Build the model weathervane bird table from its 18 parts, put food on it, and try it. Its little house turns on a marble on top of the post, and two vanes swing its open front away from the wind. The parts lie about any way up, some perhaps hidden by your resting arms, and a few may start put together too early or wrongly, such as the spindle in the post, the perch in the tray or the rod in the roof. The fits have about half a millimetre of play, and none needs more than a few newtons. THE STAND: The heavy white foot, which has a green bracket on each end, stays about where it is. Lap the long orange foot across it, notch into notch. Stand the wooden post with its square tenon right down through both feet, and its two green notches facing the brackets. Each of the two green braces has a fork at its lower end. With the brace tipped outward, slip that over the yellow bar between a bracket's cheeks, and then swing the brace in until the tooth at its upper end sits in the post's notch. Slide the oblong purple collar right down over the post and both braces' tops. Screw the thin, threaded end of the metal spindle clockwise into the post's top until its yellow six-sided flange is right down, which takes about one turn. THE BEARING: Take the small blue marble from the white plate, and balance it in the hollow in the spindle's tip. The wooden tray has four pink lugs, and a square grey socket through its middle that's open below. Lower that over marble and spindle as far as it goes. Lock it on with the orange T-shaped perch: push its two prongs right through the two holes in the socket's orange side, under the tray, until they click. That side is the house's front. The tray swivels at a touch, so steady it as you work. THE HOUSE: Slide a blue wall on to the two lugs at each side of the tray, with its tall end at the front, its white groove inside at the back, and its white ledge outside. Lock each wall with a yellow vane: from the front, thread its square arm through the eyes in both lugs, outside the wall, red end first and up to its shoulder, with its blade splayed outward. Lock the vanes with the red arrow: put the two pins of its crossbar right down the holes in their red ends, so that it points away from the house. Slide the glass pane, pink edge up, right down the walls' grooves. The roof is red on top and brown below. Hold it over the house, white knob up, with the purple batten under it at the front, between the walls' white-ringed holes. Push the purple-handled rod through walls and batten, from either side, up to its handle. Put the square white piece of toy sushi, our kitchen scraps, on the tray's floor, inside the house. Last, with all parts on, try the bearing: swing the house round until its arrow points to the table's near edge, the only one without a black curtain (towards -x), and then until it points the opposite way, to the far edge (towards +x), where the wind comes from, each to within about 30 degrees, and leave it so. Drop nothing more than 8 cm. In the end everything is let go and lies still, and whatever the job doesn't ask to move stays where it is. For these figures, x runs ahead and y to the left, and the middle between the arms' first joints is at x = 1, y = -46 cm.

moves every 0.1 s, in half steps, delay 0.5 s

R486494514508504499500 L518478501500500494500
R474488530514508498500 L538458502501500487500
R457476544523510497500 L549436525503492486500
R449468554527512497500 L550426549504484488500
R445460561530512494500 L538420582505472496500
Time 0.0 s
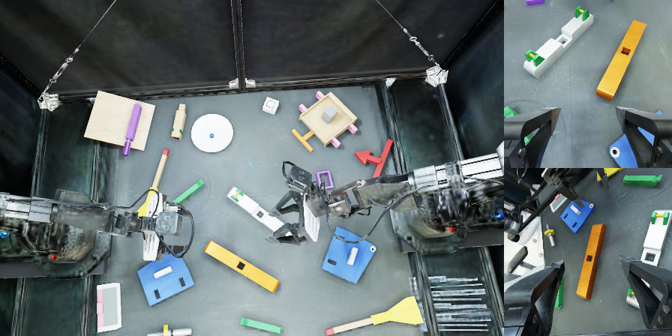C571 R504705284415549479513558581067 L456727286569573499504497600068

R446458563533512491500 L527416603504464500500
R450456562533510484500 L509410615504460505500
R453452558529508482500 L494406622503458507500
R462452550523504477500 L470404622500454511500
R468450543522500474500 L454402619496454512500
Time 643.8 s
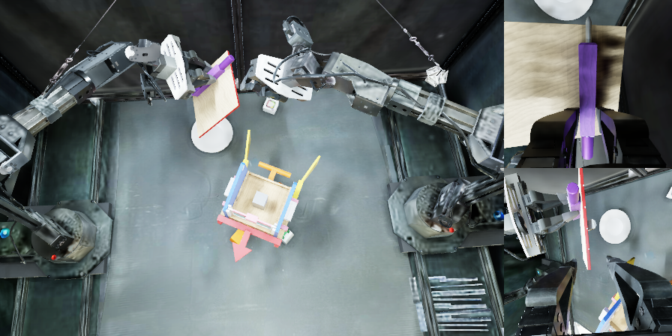C571 R494673353435571528574567502036 L473689374564574522531501405018

R496490500 L512476502503500492490
R496492500 L512478502501500493490
R496492500 L512478502502500495490
R496490500 L511480500
R495492498 L510480503
R497490499 L510480503
R497490497 L512480502
R495488498 L511478500
R496492500 L512480502
R495492498 L512478502502500495490
R495490498 L512480502
R496492500 L512480502
R495490498 L512478502502500495490
R495490498 L510478503504500494490
R495490498 L510478503504500494490
R484500504502498506500 L512478502502500495490
R473512509503498507500 L511478500
R464528513503498507500 L511480500
R460536514503496507500 L512478502502500495490
R462538513502496504500 L512476502504500494490
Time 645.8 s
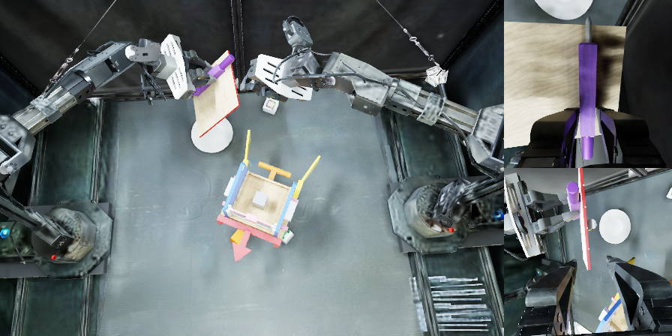C571 R493673353435571528574567502036 L473689374564574522532501405018

R466534512 L510476503504500494490
R474524511 L512478502502500495490
R477510507 L512478502502500495490
R484504504 L512476502502500495490
R488498503 L511478500502500495490
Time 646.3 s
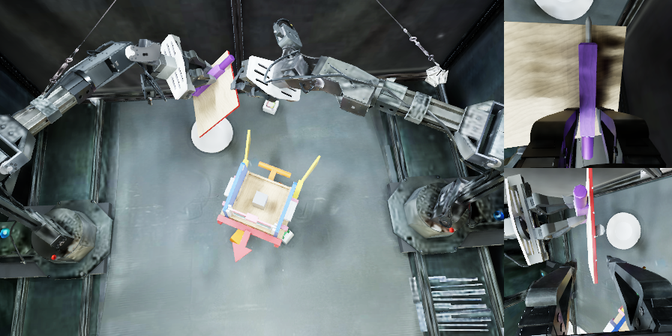C571 R486678356431567528570571503036 L473689374564574522531501405018

R492494501 L512478502502500495490
R495492498 L512478502502500495490
R497492497 L512476502504500494490
R497492497 L512478502502500495490
R497492497 L512476502504500494490
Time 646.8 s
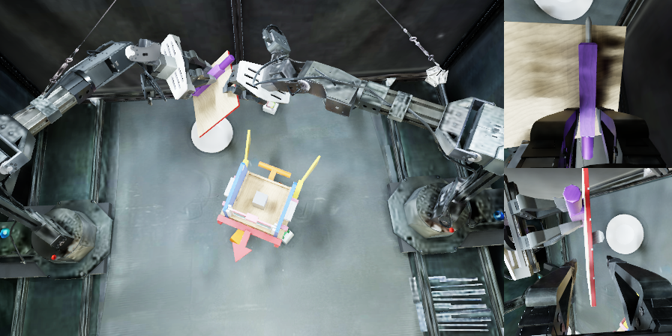C571 R483683358432567528571571503036 L473689374564574522531501405018

R497490497 L512478502502500495490
R497492497 L512476502502500495490
R497492497 L512476502502500495490
R496492495 L512478502501500493490
R496492495 L512476502503500492490
R497494497 L512478502504500494490
R498494496 L510480503502500495490
R498496496 L509478501
R498496496 L509482501
R498496496 L510478503502498495490
R498494496 L510478503502498495490
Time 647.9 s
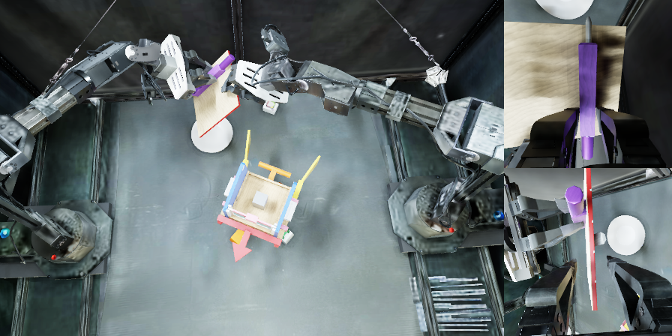C571 R482683358431567528570571503036 L473689374564573522532501405018

R498498496 L510478503504500494490
R498498496 L512476502504500494490
L512480502
R500494500 L511480500
L511480500
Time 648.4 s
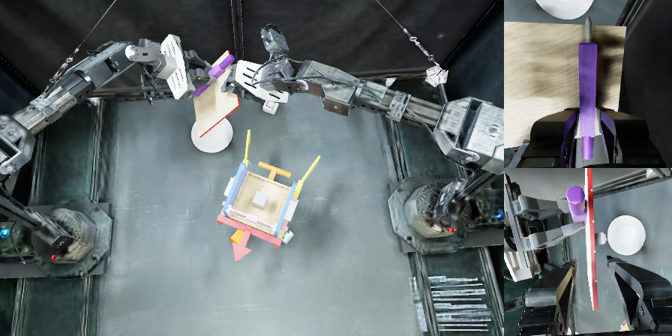C571 R482683358431567528570571504036 L473689374564574522532501405018

L511478500
L511478500
L511478500
L509480501
R503500503500500500481 L511478500
R504502505500500500481 L509478501
R504502505500500500489 L511478500
R505502507 L511478500
R505502507500502500482 L511480500
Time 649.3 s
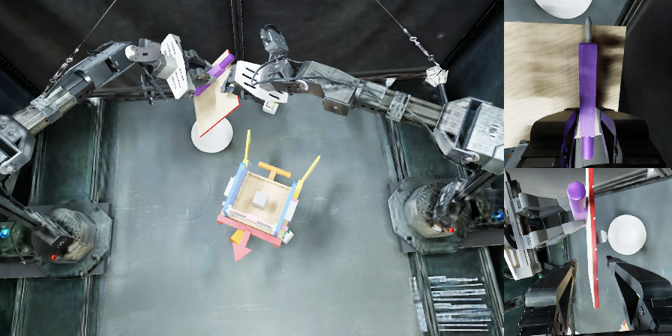C571 R482683358431567528570571504036 L473689374564573522532501405018

R504502505500502500482 L511480500
R504502505500502500494 L510482498
R505502507500502500494 L510482498
R505502507500502500494 L510482498
R505502507 L510482498
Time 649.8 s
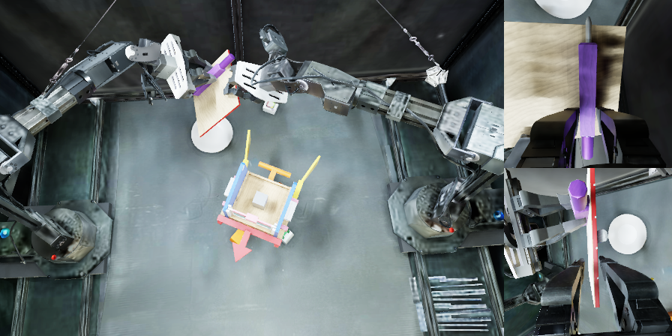C571 R482683358431567527570571505006 L473689374564573522532501405018

R504500505 L510482498
R504502505 L508482499
R505502507 L510482498
R504502505 L510482498
R505502507 L510482498
R504500505 L510482498
R503504503 L510482498
R503504501 L509484496
R503506501 L507488497
R502508499 L507490495
R503506501 L507488495
R502508499 L507490495
R502506499 L507488495
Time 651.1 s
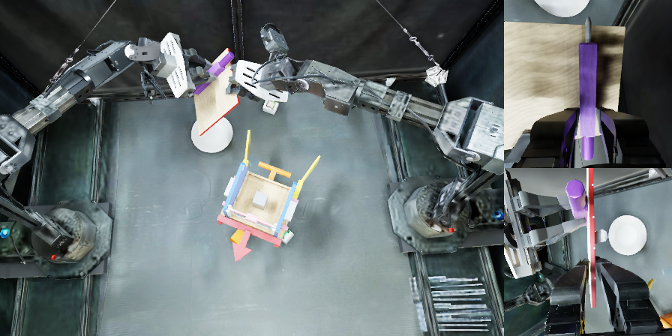C571 R482682358430566528570571505006 L473688375564573523532502405018

R502508499 L507492495
R502508499 L507490495
R502508499 L507490495
R502508499 L506490493
R504506498 L505496496
R502506499 L502500499500500500490
R502508499
R502508499 L501498497
R502508499 L501498497500500500514
R503508501 L501498497500500500513
R502508499 L501502497498500501511
R502508499 L493506503
R502506499 L489508505
L485512506
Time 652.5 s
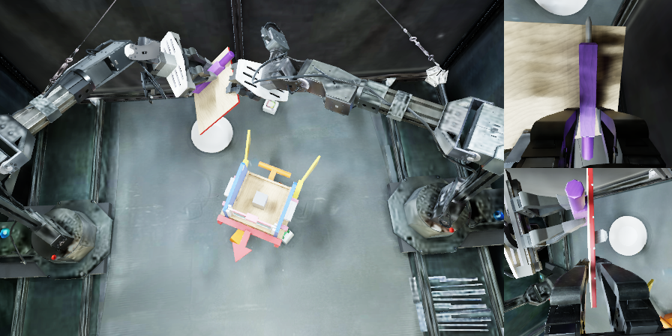C571 R482682359430566528570572505006 L473688375565572524532502405019

L485512506
L483514507
L483512507
L485512506
L484514509
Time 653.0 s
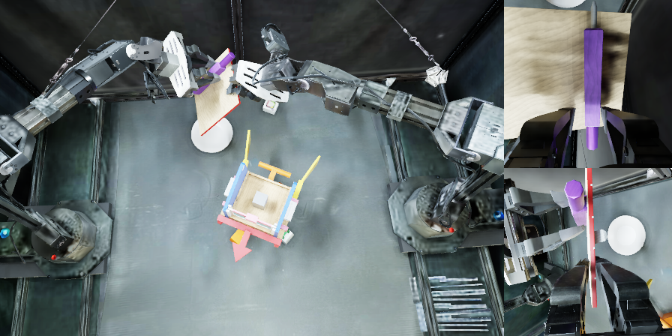C571 R482683358431567528570571505006 L475686374567571523531501405030

L483512507
L483512507
L483514507
L483514507
L485512506
L485514506
L490510506
L490508506
L490510506
L490510506
L490510506
L488508507
L491506504
L492508506
L493508503
L493508503
L493508503
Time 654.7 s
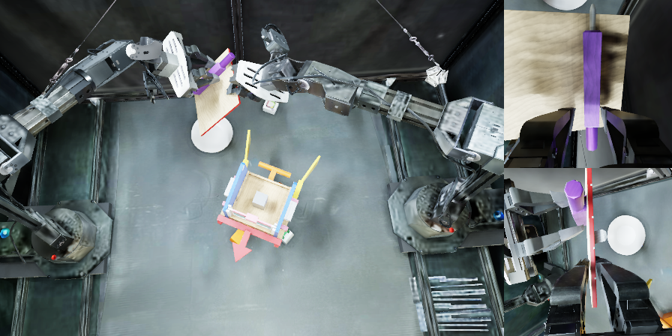C571 R482683358431567528570571504006 L475686374566572523531502405030

L493508503
L493508503
L493508503
L493510503
L493508503
L496508500
L497506499
L496508500
L487496495
L475484493
L466470490
L461464488
L462462486
L465462484
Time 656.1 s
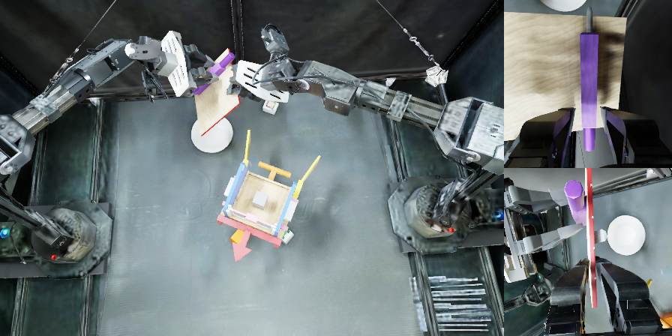C571 R482683358431567528570571504006 L474686374565572523532502405030

R506496508505494496494 L479462476496506500516
R510494513511488491494 L493458473494510500516
R518490523522478485494 L504452472494512500509
R524484531528472480494 L512446471494512500500
R526480537532468478494 L516446470494512500500
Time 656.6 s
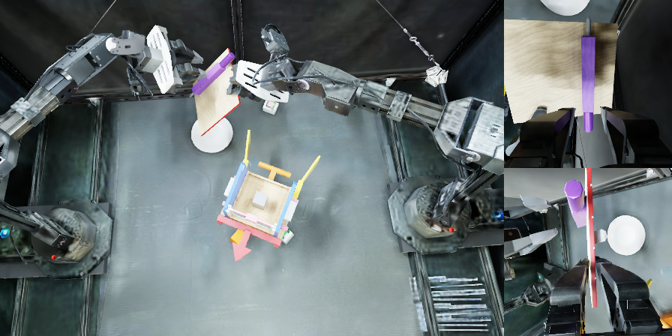C571 R482683358431567528570571504006 L467678372565572523532502405030

R528482536533466476494 L519448468494512500500
R526478531535464475494 L521452467494514502500
R527478528535464475494 L522456469493514503500
R525480524535464475494 L522462469493514505500
R525478524538464476494 L523464471492512506500
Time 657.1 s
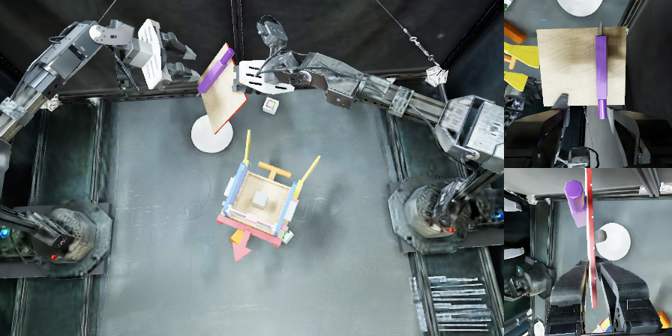C571 R487682362435571527576558529006 L466668366566574514525496403046

R524482522537464474494 L523466471494512507500
R522480517535464475494 L523466471494512507500
R522476512535464475494 L520470475494510507500
R522474511535466475494 L521472476494508507500
R519470505538464476494 L519474479496508506500
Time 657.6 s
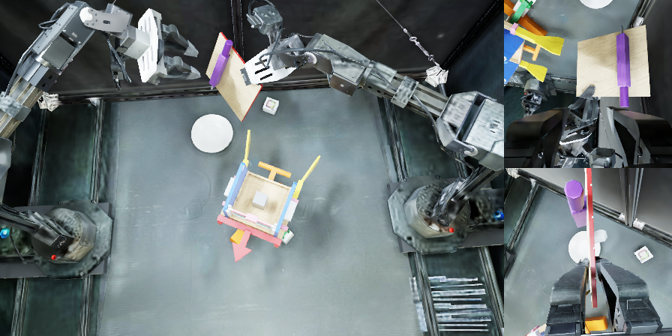C571 R493680367443577529571529564006 L469657359566575505517492402046

R518468501538464476494 L519478477496508506500
R513462490538462476494 L518478480497508508500
R513460484538462478494 L517480482497506508500
R511458480538462478494 L517482482497506508500
R512460478538464476494 L517482482498506505500
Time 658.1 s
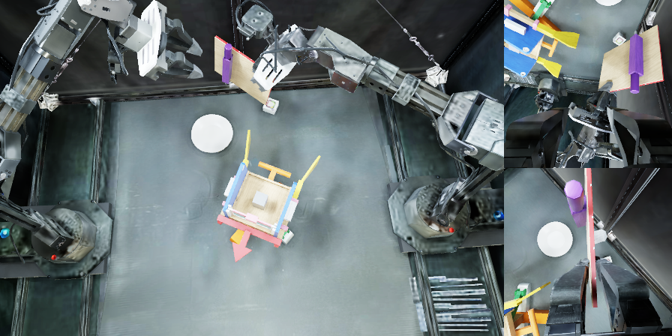C571 R499679371452581534552495585006 L472648354563578499511489401046

R515468472537466474494 L525502483498506505500
R513472469539464473494 L538520482498504505500
R511472463538464471494 L542538487
R510472461538466471494 L542548491
R508472458538468471494 L541558494
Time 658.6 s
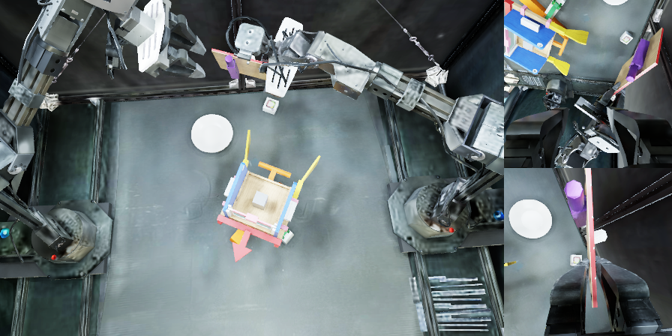C571 R502675370458580543520462590006 L474642349559580495508488401046

R508472456538466471494 L537558496
R508474451540468471494 L536552492
R507472448540468471494 L532548493
R504472442539470469494 L524540495
R503476438541470468494 L519532494
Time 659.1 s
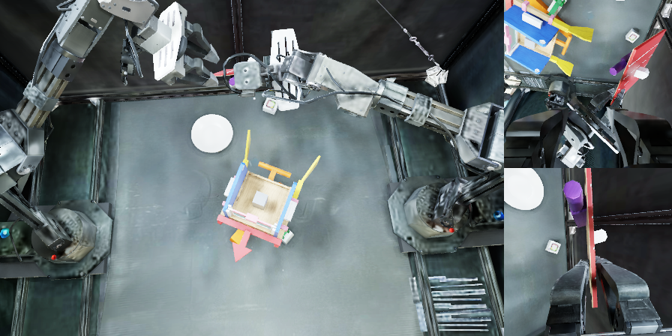C571 R504671363463575555484437576006 L481647347558581494507488401046

R501476435541472468494 L514526497
R500476431541472468494 L509520496
R499474434538476471494 L507520497
R500476437537480474494 L506518498
R502478447530484479494 L506516498
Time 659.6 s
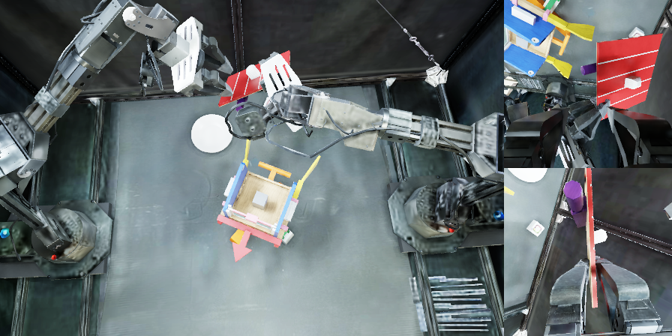C571 R504667352465566566451427547006 L486654346558581495508488401046

R501484454527488480494 L507516497
R500488468518492486494 L507516497
R500494478515496489494 L507518497
R499498487510498494494 L507516497
R500502494507500495494 L507516495
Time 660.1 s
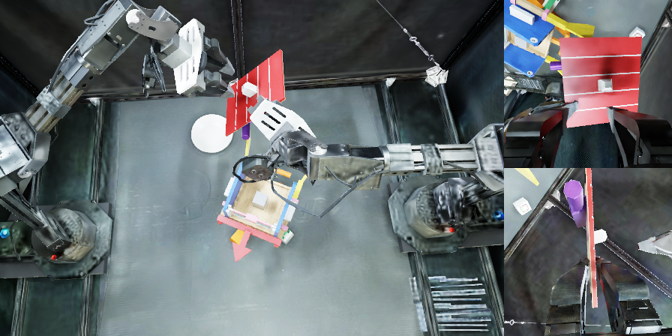C571 R502663338465554576429431516006 L487655346558581495508488401046

R498504496 L507516497
R499504498 L506512498
R498504496 L504512498
R498504496 L504510498
R498504496 L502510499
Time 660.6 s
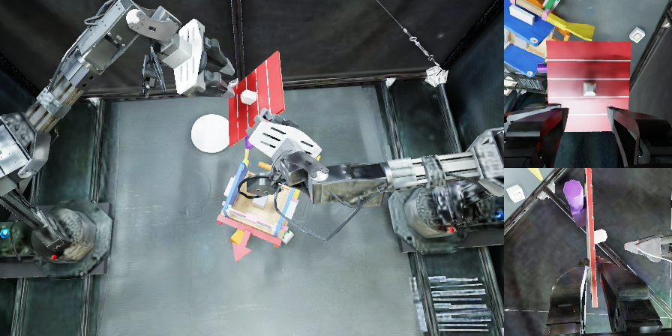C571 R503660334465550579425434508006 L487655346558581494508488401046

L504510498
L504508498
R498504496 L503510497
R498504496 L504510498
R498504496 L504508498
L504510498
L503508497
L503510497
L503510497
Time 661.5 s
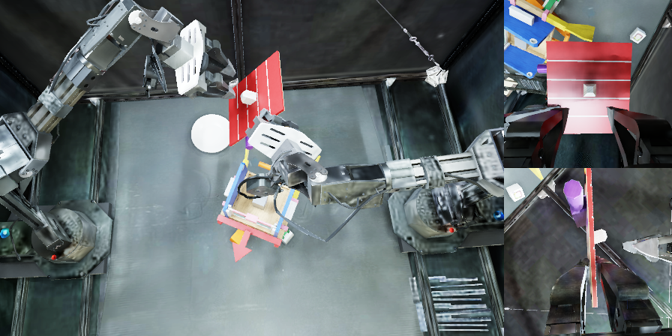C571 R502661333465549580424435507006 L487655346558581494507487401046

L503510497
L504508498
L504508498
L504508498
L504508498
L504508498
L503504497
L501504497
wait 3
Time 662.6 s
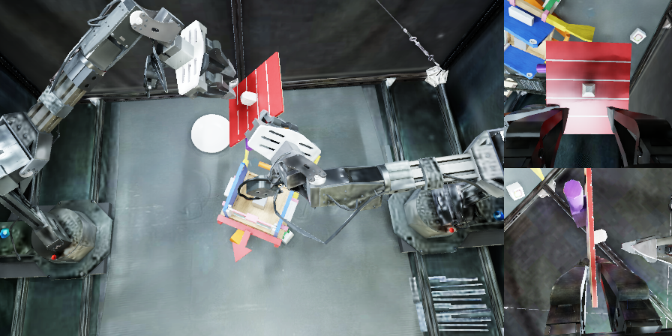C571 R502661333466549580424436507006 L487656346558581494507487401046

L506514500
L514524498501502502500
L523534499503502501500
L528540499
L525538498
L523536499
L519526499
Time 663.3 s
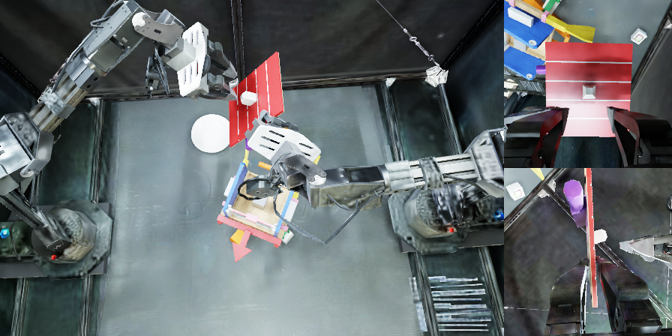C571 R502661333466549580424436507006 L488658346557582494507488401046

L514522498
L510514498
L506512500
L504508500
hold
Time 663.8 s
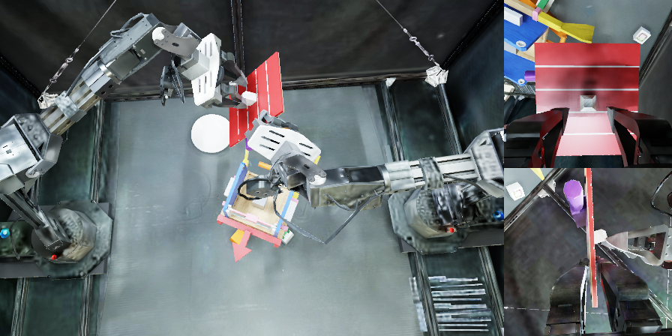C571 R502661333466549580424436507006 L494666346557582494506489401046

hold
hold
hold
hold
hold
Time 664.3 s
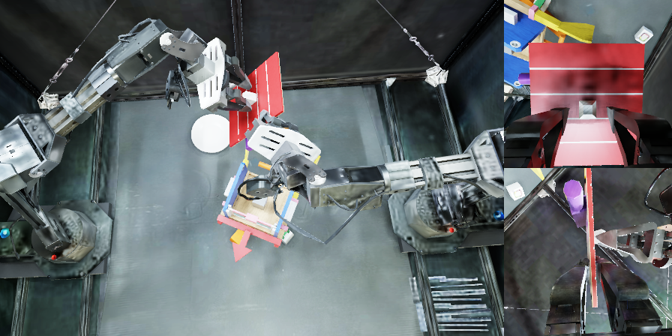C571 R502661333466549580424436507006 L495668346557582494506489401046

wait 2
L500500500500502500460
L500498500501502497460
L500498500500500500469
L498496501500500500482
L498496501500500500482
L498498501500500500482
L498496501
L498496501
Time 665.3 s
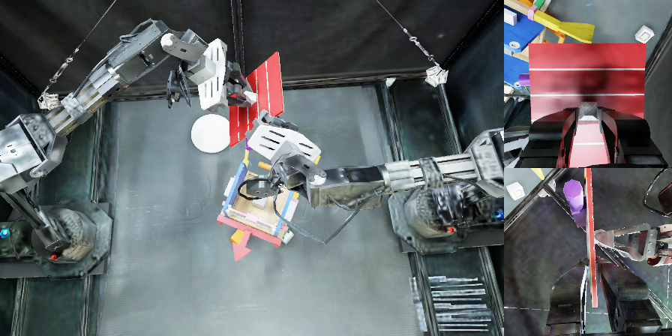C571 R502661333466549580424436507006 L495668345557582494505489401020

L498496501
L498496501
hold
L498496501
L498496501
hold
hold
L498496501
L499496503
hold
L499496503
L499496503
L499496503
L500496500
hold
hold
hold
hold
hold
L499496503
hold
R500498500500500500530
R500500500500500500530
R500500500498500501522
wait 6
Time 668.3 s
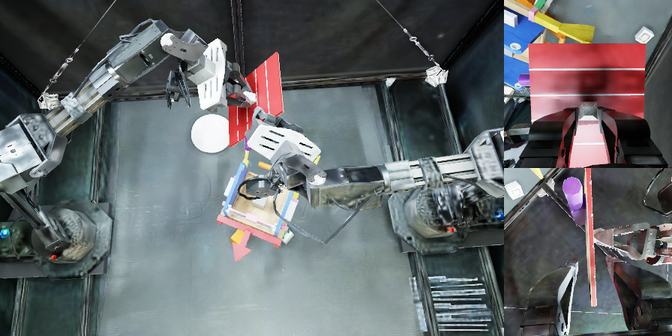C571 R502661333465549580424436506034 L495668345556582493505489401020

hold
hold
hold
hold
hold
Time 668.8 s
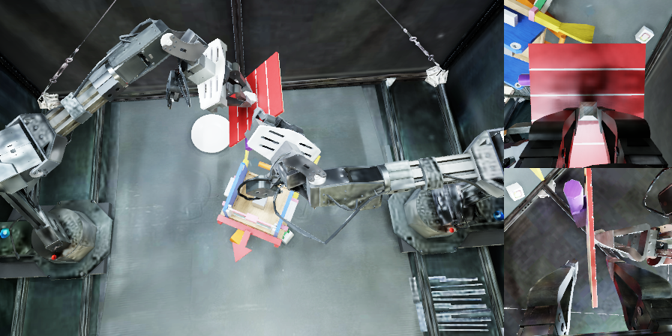C571 R502661333465549580424436507034 L495668345557582493505489401020

R506492489
R512484478
R524470453499498498500
R533458439
R552456437483488490500
R569462441468480481500
R540488455457470479500
R501518461453464480500
R458544476460470486500
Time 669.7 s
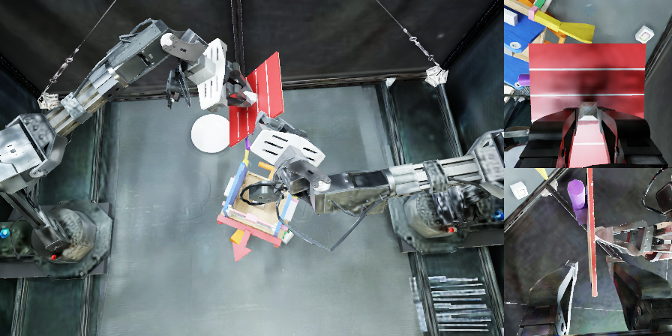C571 R505658327466550580423437507034 L495668345557582493505489401020

R437554489467476494500
R430558494477482497500
R435554499482486499500
R452546505488492498500
R467542509495496498500
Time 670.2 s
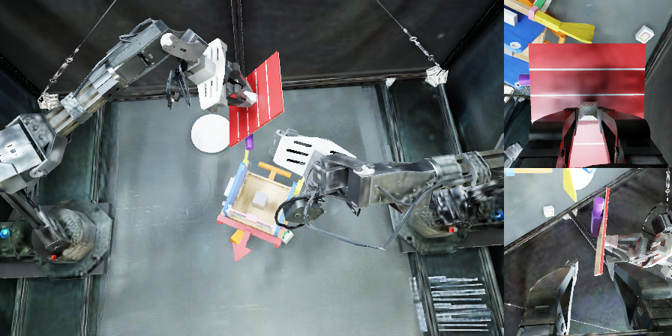C571 R510656317461574554413451504034 L495668345557582493505489401020

R480532510
R488526507
R495522504
R499522503
R501522502
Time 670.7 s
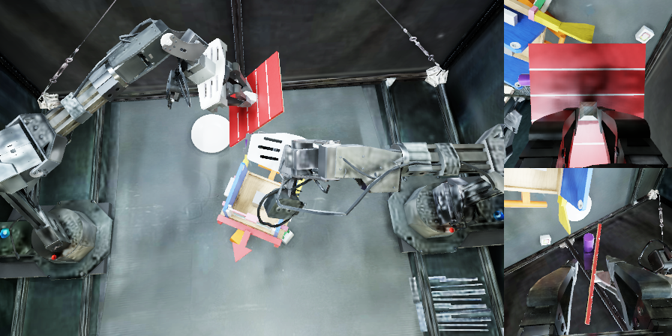C571 R499665318457580541412452502034 L495668345557582493505489401020

R500520500
R501518502
R503518501
R501518502
R501520502
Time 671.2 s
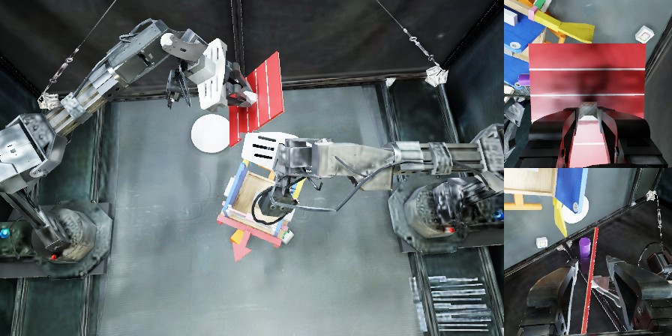C571 R497667319456580540413451501034 L495668345557582493505489401020

R501518502
R503518501
R501518502
R501518502
R503518501
R503518501
R501518502
R501516502
R503518501
R501518502
R501518502
R503518501
R501516502
R501516502
R500516500
R501516502
R503518501
R497524503
R494534507
R490542513496502495500
R489546515495502493500
R489546515498500494500
R490544513
R492536508
R496532506
R499526507
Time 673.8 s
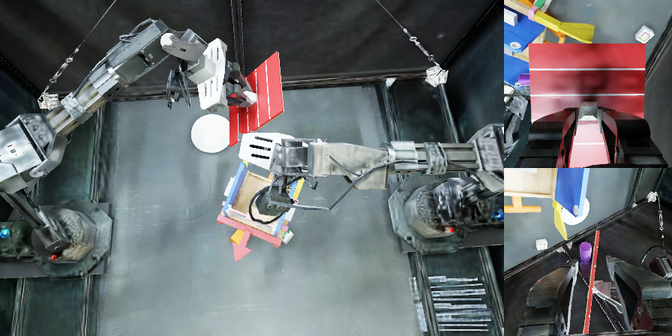C571 R495670320456581540413452502034 L495668345557582493505489401020

R500524504
R500522504
R502520504
R503518503
R503518503
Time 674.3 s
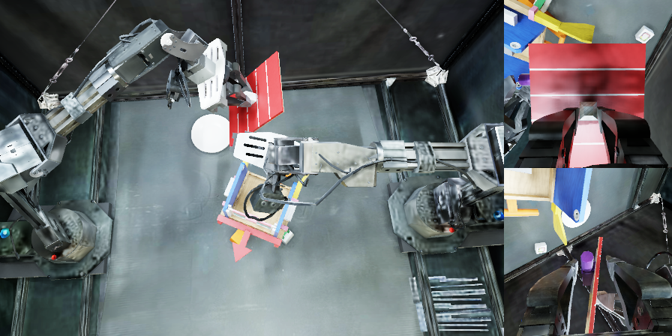C571 R493674322456581539412452501034 L495668345557582493505489401020

R503516501
R503518503
R503516503
R503518503
R503518503
R503518503
R503516501
R503516501
R503518503
R503518501
R503518503
R503518503
R503516501
R503518501
R503518503
R503518501
R503518503
R503518503
R505516502
R503516501
R503518503
R506518504498502494493
R507524501497502493493
R505522502498502494500
R505518502
R503518501498502496471
R503516503498502496471
